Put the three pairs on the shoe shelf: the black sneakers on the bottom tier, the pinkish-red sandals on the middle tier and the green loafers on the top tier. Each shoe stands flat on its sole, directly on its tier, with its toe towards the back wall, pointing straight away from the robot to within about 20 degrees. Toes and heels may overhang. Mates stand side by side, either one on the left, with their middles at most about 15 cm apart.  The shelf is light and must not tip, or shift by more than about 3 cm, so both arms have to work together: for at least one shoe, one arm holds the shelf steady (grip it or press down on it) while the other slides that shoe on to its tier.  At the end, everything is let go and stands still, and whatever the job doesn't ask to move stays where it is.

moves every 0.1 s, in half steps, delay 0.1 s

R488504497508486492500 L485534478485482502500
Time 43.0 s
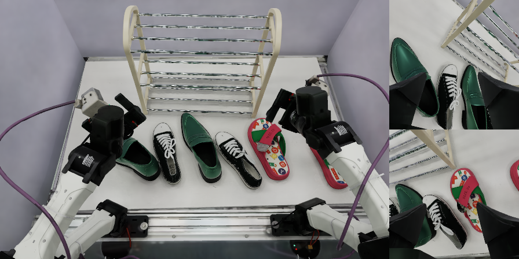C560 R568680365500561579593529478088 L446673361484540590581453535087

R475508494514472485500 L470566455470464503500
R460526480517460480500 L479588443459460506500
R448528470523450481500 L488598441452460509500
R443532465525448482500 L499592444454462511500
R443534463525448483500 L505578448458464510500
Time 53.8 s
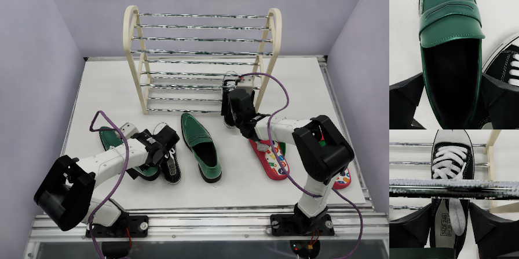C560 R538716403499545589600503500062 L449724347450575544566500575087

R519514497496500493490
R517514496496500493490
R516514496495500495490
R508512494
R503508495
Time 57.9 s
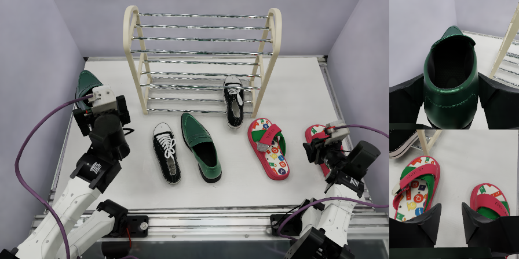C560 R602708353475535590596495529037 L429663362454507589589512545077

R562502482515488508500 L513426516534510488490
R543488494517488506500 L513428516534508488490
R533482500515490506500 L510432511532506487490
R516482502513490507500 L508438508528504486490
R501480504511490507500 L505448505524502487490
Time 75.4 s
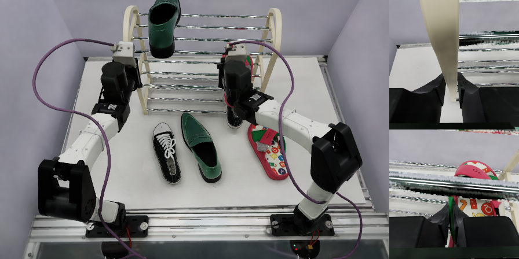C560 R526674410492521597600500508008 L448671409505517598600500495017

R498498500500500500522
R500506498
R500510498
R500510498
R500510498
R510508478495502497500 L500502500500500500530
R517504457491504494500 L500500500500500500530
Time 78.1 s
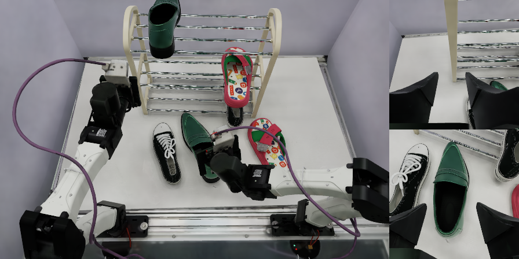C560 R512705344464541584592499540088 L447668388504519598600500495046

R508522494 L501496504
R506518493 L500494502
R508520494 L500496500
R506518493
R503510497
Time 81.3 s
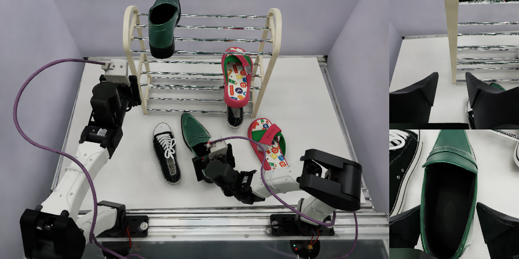C560 R510724348465542584592499539088 L447668389504518598600500496046

R498496501
hold
hold
hold
R500498500500500500493 L483522475489498501514
R500498500500500500493 L467542451479496503514
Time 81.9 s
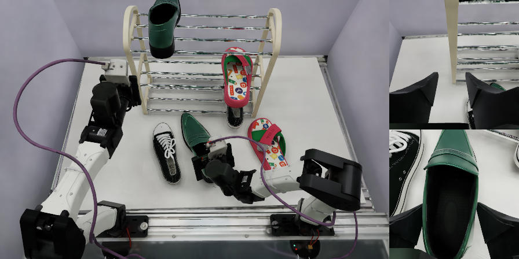C560 R510724348464542584592500539086 L447668388504518598600500496050

R500498500500500500486 L440540425477492502510
R500500500500500500486 L417528413479488501500
R497474505501500502486 L407514411484484500500
R494450509501498502486 L411510412488484499500
R494408509511498507493 L420512422490486500500
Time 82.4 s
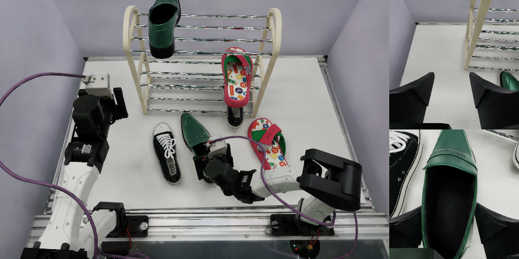C560 R510723349465542584592499539078 L431668373492524597600500508059

R494370507521500514493 L428514433490486500500
R495348503532500520493 L438510450492486500500
R495340503539502526490 L446504462494486500500
R496360501539504524490 L470504478496494501500
R498376500537506524490 L488500489
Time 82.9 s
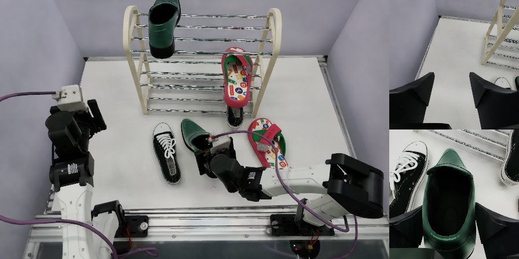C560 R510708348461534586591496542077 L416668361478525594597500523059

R499400504529508524490
R502418507523510524490 L504498501
R504430507517510523490
R503438505515510522490
R501440502513508524490 L500496502
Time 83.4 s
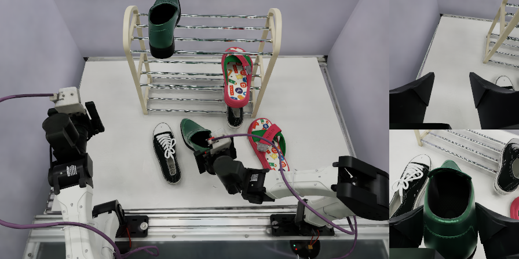C560 R510703349461527588590493542077 L417668361480525595598500521059

R501440502513508524490 L499494504
R499444504513506524490 L499494504
R499454504509504521490 L497494503
R497476503507502514490 L498492501
R496494501502500507490 L498492501
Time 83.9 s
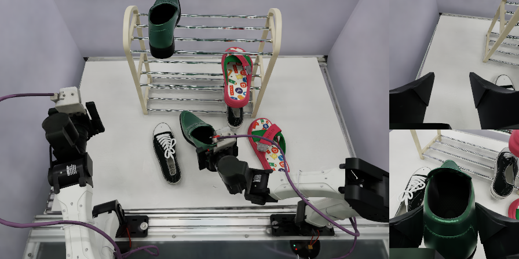C560 R510695349462518591592500538077 L417669361480526594598500521059

R496504499 L500490500
R494506499 L500490500
R495508497 L500492500
R495508497 L500496500
R495508497
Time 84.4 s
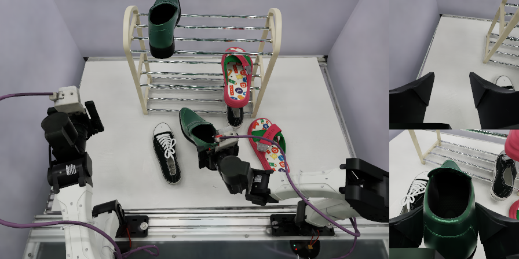C560 R510694349462516591593501538077 L417668361480525595598500521059

R496508499
R496508499
R496508499
R496508499
R510490486503502488490
R525472473507506481490
R522424452514504485490 L492522484495476497529
R519372441520502495490 L485544468489454493529
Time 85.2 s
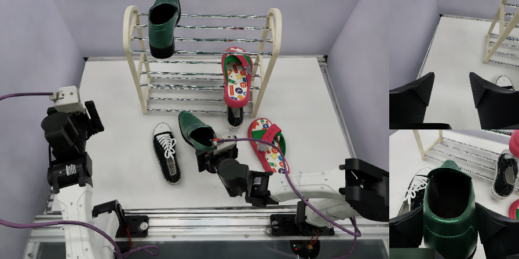C560 R510695345461519590591494541077 L416667361479525594598500522067

R514324444525502508490 L521566464486456488521
R508296451527504517490 L550590463483466485500
R513296464527506517490 L573608465480474483500
R521308474528510511490 L581610465480478483500
R522318485527510509490 L585608464481482485500
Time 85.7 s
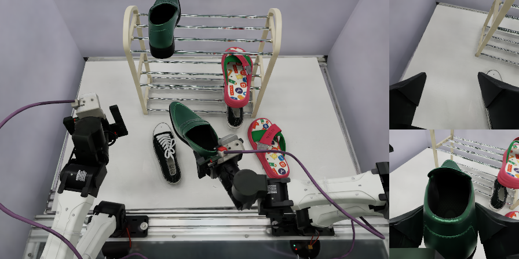C560 R507664333455501589589496545077 L433677357477532592596494526088

R521316491526510511490 L589610466481484485500
R516316504523510514490 L593616465478486490500
R509320513521508516490 L593616465477488492500
R501346546518514511490 L590614463480490499500
R494376575516520504490 L584608461481492503500
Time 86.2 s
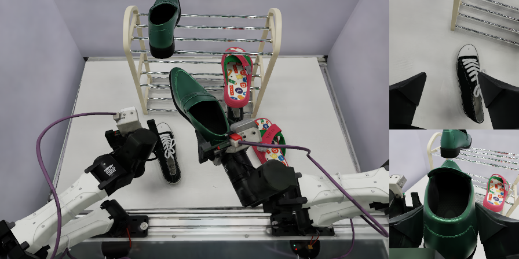C560 R509633333462485591592501538077 L460695352487547587597489520088

R492410614511528497490 L569594464484492506500
R491430634508530494490 L560578467487492509500
R486442641504526491490 L543552476493494511500
R479452643503522488490 L535528484500496510500
R471462643501518486490 L512508493504496509500
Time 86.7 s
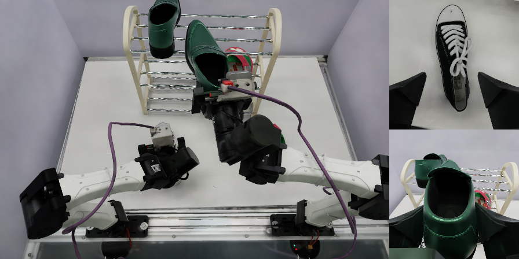C560 R511620359492483598600503509077 L476712346487558581598497518088

R464470644501514486490 L492498498506494510500
R462476645501512488490 L482492500506494508500
R462478645500510490490 L479490501506494510500
R461478641503504495490 L479490501506494510500
R460478634504500499490 L479490501506496510500
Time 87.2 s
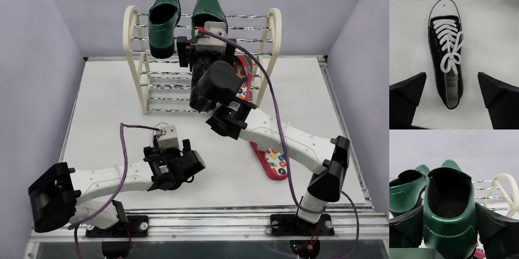C560 R507618388511484598599500489077 L477713345486558581598497519088

R465484615509494504490 L479492501506496510500
R469488601511490507490 L485496500504498507500
R480508580510488502490 L490498500
R491518568508488502490 L496500499
R498524549506488500490
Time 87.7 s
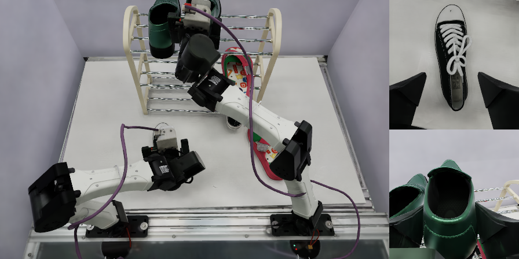C560 R503624408516482597599501484077 L475712346482555582598501521088

R499526537506490501490
R494532525502488499490
R488532516501488496490
R489512510502486499490
R492492506506488501490
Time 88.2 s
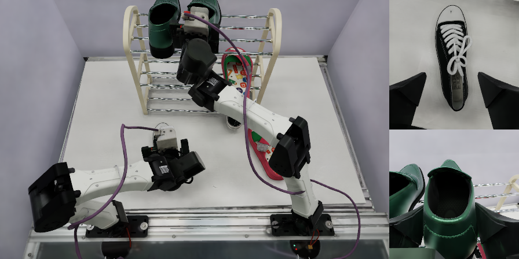C560 R503633412516484597599499483077 L475712346482554582598501521088

R495486505504488501490
R497484505504488499490
R497484505504488499490
R497484505504488499490
R497484503502488499490 L499504498
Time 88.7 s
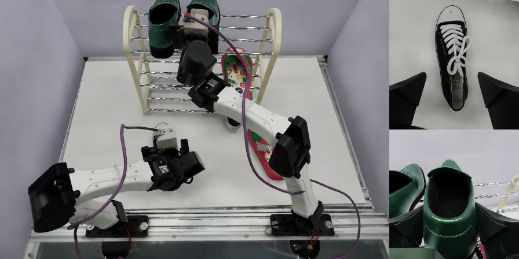C560 R503633413515483597599500485077 L475712346482554582598500521088

R498486501502490499490
R500486498500494500490
R505488495 L500504500
R505488495 L500504500
R508488494
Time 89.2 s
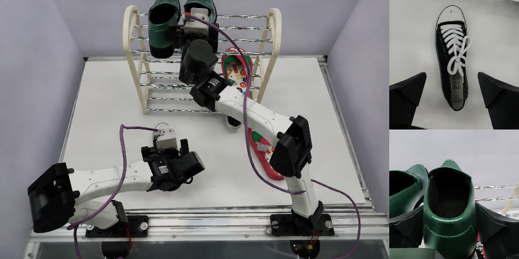C560 R502633414510482598600499490077 L475712346482554582598500521088

R508488494
R508488494
R508488494
R508488494
R507488496
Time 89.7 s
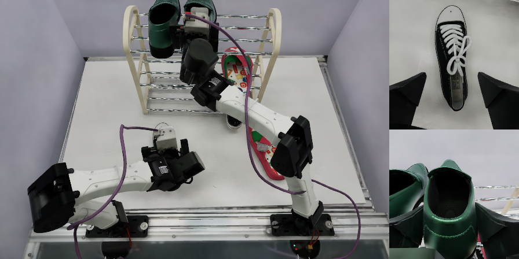C560 R502633414509483598600498490077 L475712346483554582598500521088

R507488496503504503514 L500522506
R505488495503504503512 L501542513
R505488495503502503511 L500558518
R501508502 L501560523
R498532485494508492500 L504548526
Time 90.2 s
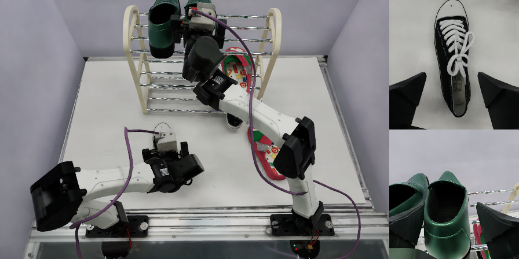C560 R505625411511478597599506490088 L474720347481555582598502521088

R497544464492512492500 L510538525
R499542436490514491500 L511532523501500496500
R501536412490514491500 L509528523
R488532392491506496500 L506518516
R474536380490498500500 L503510511
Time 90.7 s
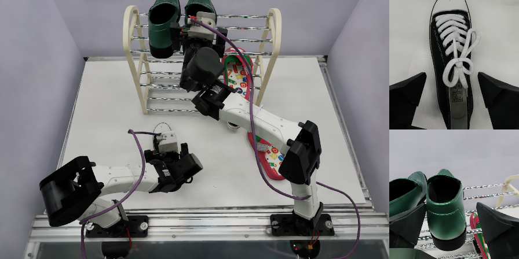C560 R505625399516479596599506485088 L474726350482555582598502521088

R478572383484490498500 L504502507
R490606390478482490500 L502502507
R529636418473482485460 L499504504
R558646442472482487460 L499504504
R574652461470484488460 L497504503
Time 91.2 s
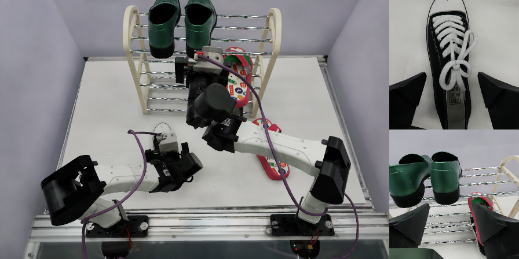C560 R509634377507486599600506494050 L475726350483554582598500521088

R575660471470482486486
R575668482469480484490
R573678487466480481500
R572680485464478481500
R572678483461476482500
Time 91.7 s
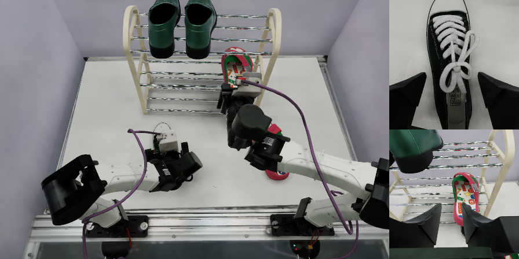C560 R530652370499497600600505501036 L474727351482555582598501521088

R573680479461476482500
R574682477459476482500
R573684473459474482500
R571686470457472483500
R572686468457472483500
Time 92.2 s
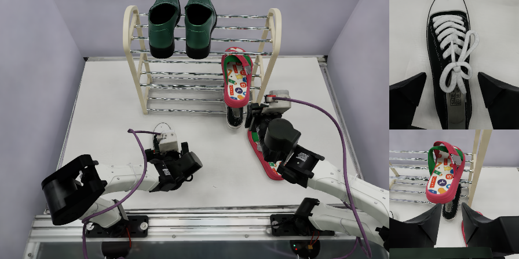C560 R549672366490510599599502510036 L474727351482555582598501521088

R569684464456472485500
R573680465456476485500
R577678464458480485500
R580666466460486486500
R578656468462492488500
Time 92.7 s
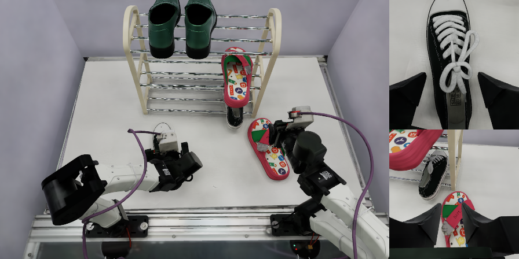C560 R570692362488521597599501512036 L474727351482555582598501521088

R569640470463498491500
R564628473464506495500
R534606478467502498500
R511588480471498499500
R492574482475492500500
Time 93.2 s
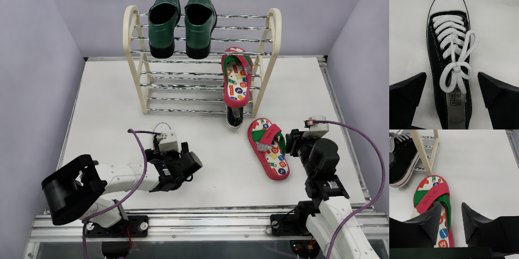C560 R584703360495528596600500505036 L474727351482555582598501521088

R492572484475494500500
R494572484475494500500
R494572484475496500500
R496562484478498499500
R499544489484498500500
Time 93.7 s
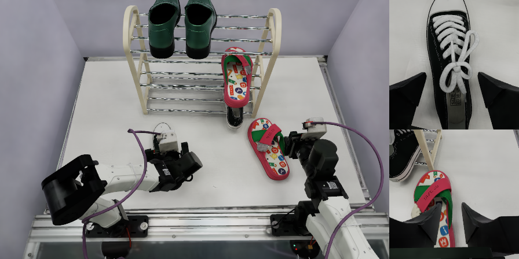C560 R583708359492534594600500508036 L474727351482555582598501521088

R501522494492500500500
R500504498
hold
hold
R501496502
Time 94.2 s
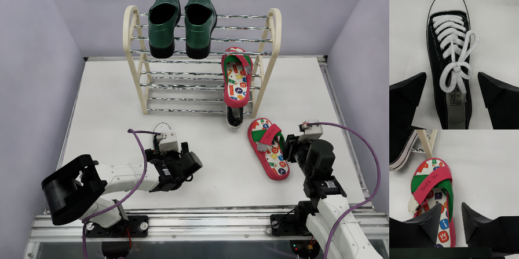C560 R582712358492539592600501509036 L474727351482555582598501521088

R501496502
R501496502
R501496502
R500496502
R500496502
R500496502
R502510509 L500500500500500500460
R501524513 L500500500500500500460
R501538521 L500500500500500500460
R500546527 L502500500500500498460
R501528531508500500500 L502480500500500498460
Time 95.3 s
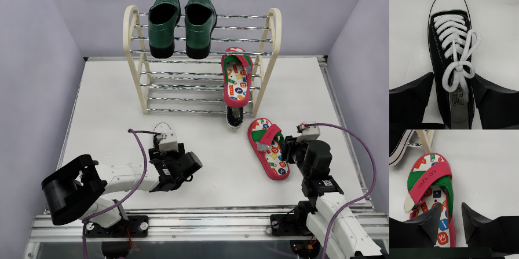C560 R582720358492543590600501509036 L474727350482555582598502521062

R499508537516500500500 L504462501500500498460
R500490535520500501500 L504440501
R500480535522500501500 L505418503
R500476527518500500500 L508408508505498495490
R501476519516500500500 L510408511508498494460
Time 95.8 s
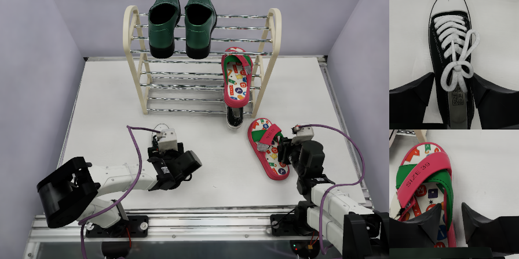C560 R582726362492543590600501509036 L473722349482558580598504519060

R503478513513502499500 L507428512510498494460
R502484509508500500500 L506446510510498494460
R502490507506500500500 L507458512510498494490
R501492504 L511460513510498492490
R501492504 L515458516511498490490
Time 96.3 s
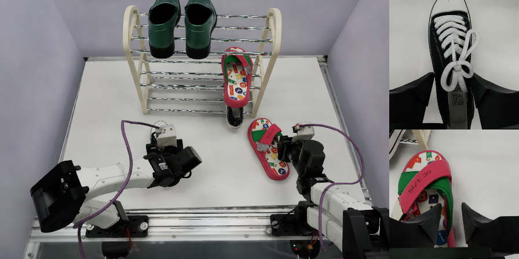C560 R582723363491539592600501509036 L473718349481558579598506519060

R501496502 L515458516513496491490
L515460516513498491490
L511470513510498492490
L502482509507498498490
L499490506506498500490
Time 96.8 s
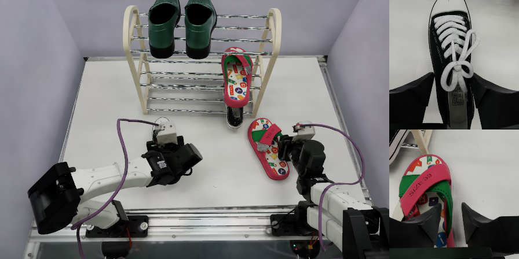C560 R582722364492537592600500509036 L475714350484557581598501520060

R500504498 L499494506
R500504498 L499496506
L499498504
hold
hold
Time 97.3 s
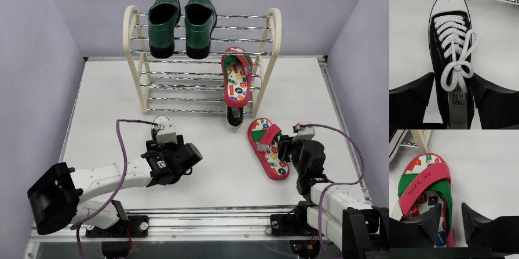C560 R582723364492538592600500509036 L474713351483555582598500521060

hold
hold
hold
L499504498
L499504498
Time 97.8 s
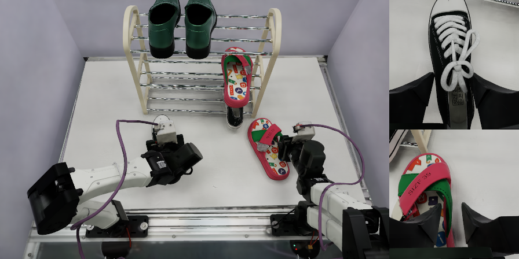C560 R582723364492538592600500509036 L475713351483555582598500521060

L499504498
R500500500500500500464 L537488526504512501490
R500498500500500500464 L575474556511524499490
R500500500500500500476 L605468584515530500490
R500500500500502500494 L621462602515532498490
R500500500500502500494 L628466608513534497490
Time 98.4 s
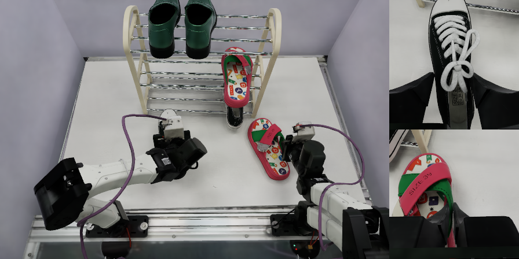C560 R582723364491538592600500509007 L483710360488550586599502513060

R500500500500502500494 L628472608509536498490
R500480500 L623484609506536500490
R500462500 L617494610504536501490
R500430500 L605500609502532499490
R499400506 L593502608500528498490
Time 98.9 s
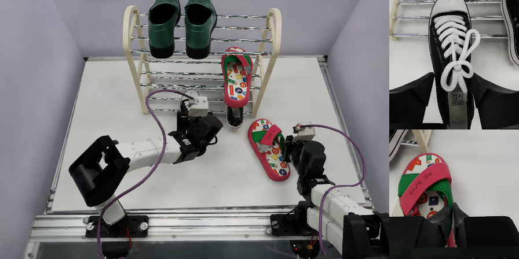C560 R582722362492540591600500509007 L500711380496547588600508500060

R499388512 L576494608501524494490
R502396509 L562484606503520488490
R502442500 L549482603506514485490
R501472496 L543482599509510482490
R499482498 L541500574508510484490
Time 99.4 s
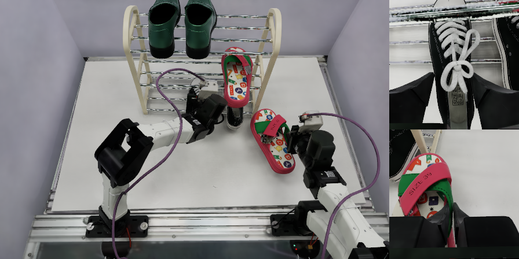C560 R582709363492539592600500509007 L505712398496546589600510499060

R499474504 L539516549506512485490
R500464508508500502494 L535526523501516488490
R499458512510500502494 L534528513499516489490
R499458512512500501494 L533516510500514490490
R500464510510500500494 L529508509500514490490
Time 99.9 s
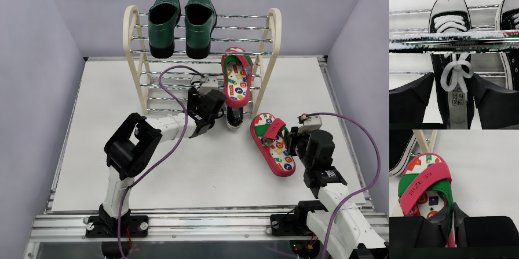C560 R582708363492541591600500509007 L506717403496546589600510499060

R499480506506500501494 L527504509500514490490
R499494504 L527502509501514488490
L527502507501512488490
L527502507501512488490
L523504506500512490490
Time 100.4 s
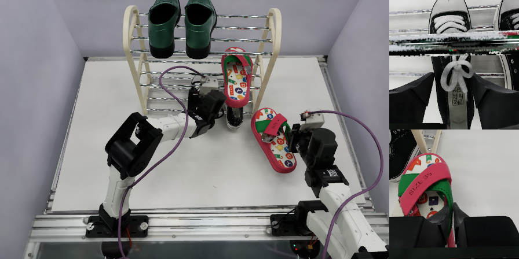C560 R582705364492538592600500509007 L507717404498545589600508498060

L520506503500510494490
L512506501499508496490
L505506497
L501504496
hold
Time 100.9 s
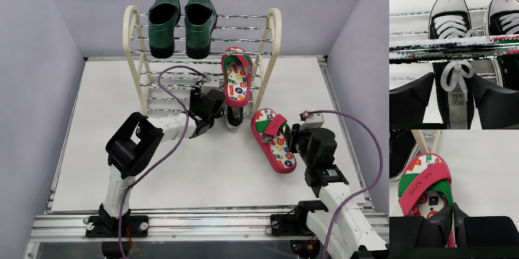C560 R582706364492539592600500509007 L509718404504546589600504493060

hold
L498496501
hold
hold
hold
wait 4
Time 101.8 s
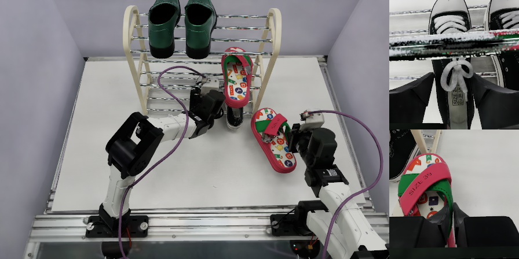C560 R582705364492538592600500509007 L509718404504546589600504493060

hold
L498498500500498500527
L498498500500498500527
L498498500500498500525
L500506494
L500510492493502504500
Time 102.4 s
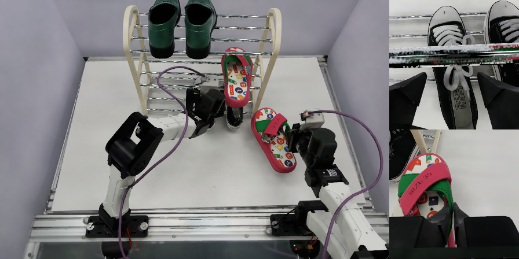C560 R582705364492538592600500509007 L509716405504543590600503495086

L500510492493502504500
L500510492495502505500
L491502469492500506500
L482492448490496508500
L481476429492496508500
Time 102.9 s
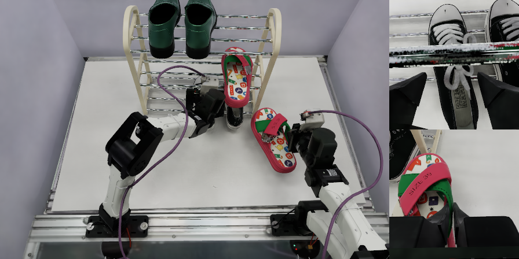C560 R582705364492538592600500509007 L508716404502545589600505495086

L482464417495494505500
R512516468488516497494 L480466406497492503500
R526532436476532496494 L477474403497490503500
R508504426484534496494 L473482386497494505500
R487474429494528499494 L475484370496502507500
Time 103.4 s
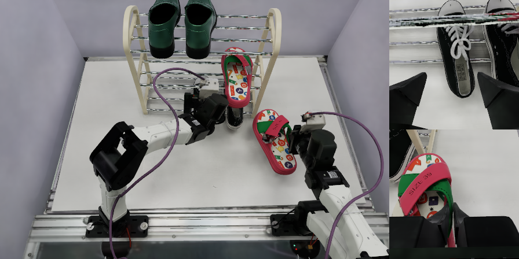C560 R583705359499540592600500501007 L507706389501546589600505497086

R454448443503518503494 L444478377498504508474
R441436456509514506494 L415470394500502506474
R414444464506508508494 L378468428502498507481
R398452470504502507494 L360468451502494507500
R387470480500502500494 L356476466502494509500
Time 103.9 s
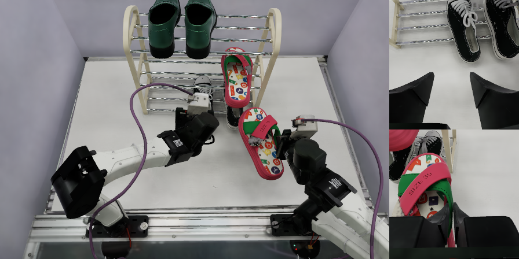C560 R561689351488531594599507510007 L493695369505543590600503493061

R385478490499504496494 L356482474499496512500
R390472503504508493494 L364490476497500512500
R391460514510510492494 L372494476495504511500
R402436531517516496494 L380494476496508509500
R406420545521518499494 L388494478496512509500
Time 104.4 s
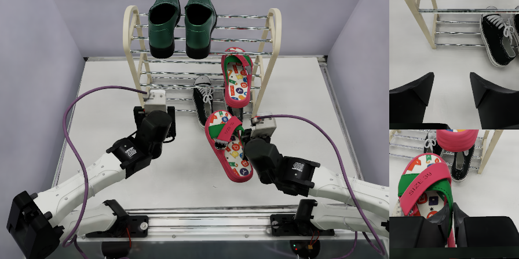C560 R534686352485534593599501516007 L464683367498537593600501502061

R422412563523524499494 L398490481496514507500
R436410577523528499494 L403490484499516506500
R456420592521530497494 L402486488501512504500
R473430607520534495494 L397480491503506503500
R494448622515536491494 L401482492503500503500
